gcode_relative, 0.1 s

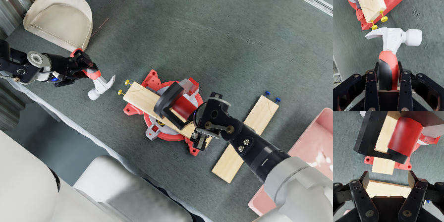R 397 -122 170, 14 10 -99, 96 24 16, 70. L 368 250 97, 55 -29 -78, -71 34 -62, 37. Camera 138 -179 1102, 24 16 -96, 56 -83 0

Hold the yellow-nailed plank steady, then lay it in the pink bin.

T1 G91 G1 X2.2 Y-2.8 Z-9.6 A0.8 B1.4 C-1.4 S71.1
T2 G91 G1 X0.5 Y0.5 Z-0.5 A0.0 B0.0 C0.0 S0.0
